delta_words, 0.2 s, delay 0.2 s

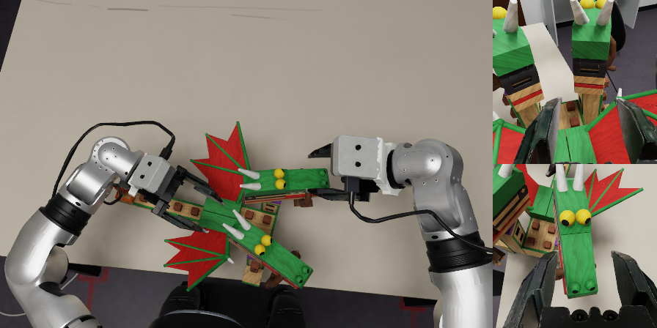R 97 645 191, -73 66 16, 7 -16 99, 44. L -56 711 144, 85 26 -45, -47 3 -88, 44. Camera 919, 0 95 30, 100 0 0

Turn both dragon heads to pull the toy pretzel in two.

R right 23 up 7 away 5 tipaway 2 cw 9 tipleft 1 open 1 L left 28 up 8 near 2 tipaway 4 ccw 12 tipleft 2
